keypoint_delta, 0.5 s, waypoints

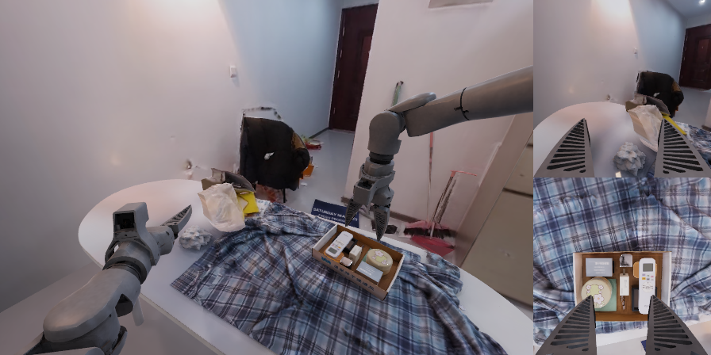R 302 461 531, 2 100 1, -73 0 68, 90. L -280 350 481, -15 17 97, 99 0 16, 119. Base. Camera 605, 0 46 89, 100 1 0

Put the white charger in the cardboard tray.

R498494499509499494494500508 L500500500500500500500500500 B500500500
